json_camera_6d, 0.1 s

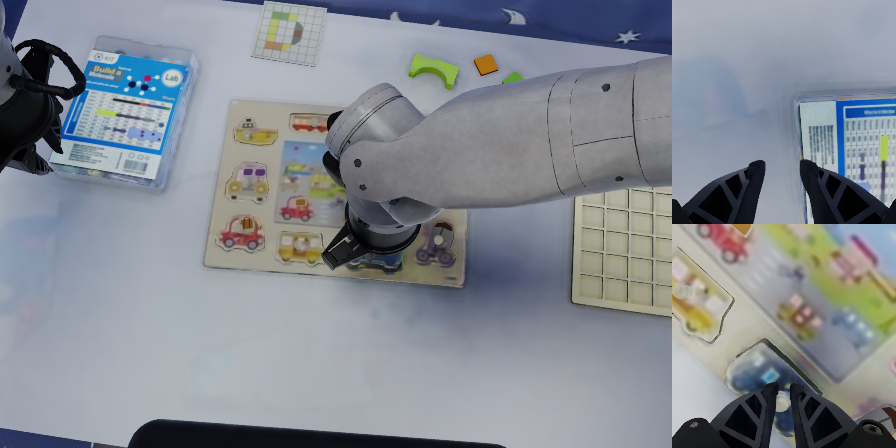R 49 28 791, -3 32 95, 76 -61 22, 10. L -315 -74 758, 0 33 94, 25 -91 32, 24. Camera 794, 0 -33 -94
{"right": {"position": [0.049, 0.028, 0.791], "rotation": [-0.646, -0.729, 0.226, 0.763, -0.607, 0.222], "gripper": 0.010}, "left": {"position": [-0.315, -0.074, 0.758], "rotation": [-0.967, -0.240, 0.085, 0.255, -0.914, 0.317], "gripper": 0.024}}

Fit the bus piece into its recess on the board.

{"right": {"position": [0.048, 0.031, 0.798], "rotation": [-0.645, -0.730, 0.226, 0.764, -0.606, 0.222], "gripper": 0.000}, "left": {"position": [-0.315, -0.074, 0.758], "rotation": [-0.967, -0.240, 0.085, 0.254, -0.913, 0.317], "gripper": 0.024}}
